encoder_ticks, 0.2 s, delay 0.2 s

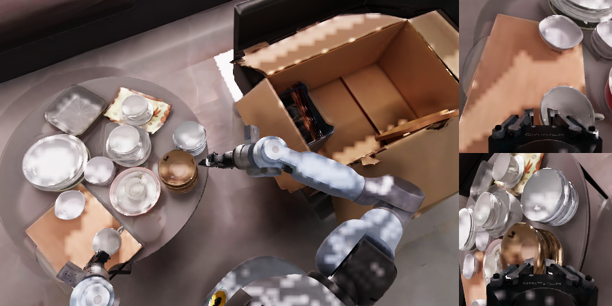R joints -67 40 27 119 131 -20 51, 468 -230 152, 60 37 -71, -44 -59 -68, 17. L joints 29 -38 23 -110 -107 22 -60, 511 205 75, 55 -6 -83, 13 -98 16, 23. Camera 136 -23 1134, 28 -28 -92, -71 -70 0
1282,2500,2357,3406,3536,1822,2632,17,2373,1615,2314,797,828,2295,1364,23

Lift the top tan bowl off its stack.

1293,2507,2349,3392,3535,1816,2628,16,2374,1620,2314,789,824,2295,1359,23
